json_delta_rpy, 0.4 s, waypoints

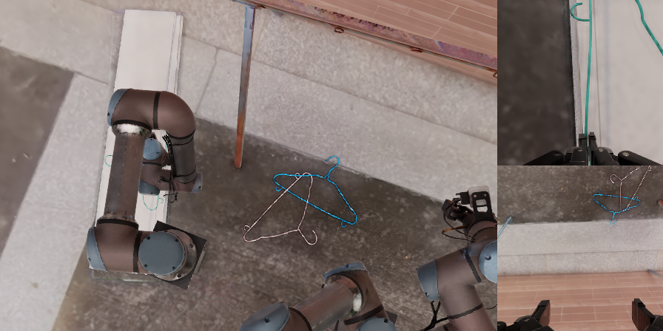R 373 -365 1038, 46 1 -89, 0 100 1, 88. L 304 536 100, 1 -1 -100, -25 97 -1, 4. Camera 54 78 2508, 15 6 -99, 37 -93 0

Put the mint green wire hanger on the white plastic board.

{"left": {"position": {"x": -49.6, "y": 133.9, "z": 0.8}, "rotation": {"roll": 0.5, "pitch": 0.7, "yaw": -15.2}, "grip": 0.00}}
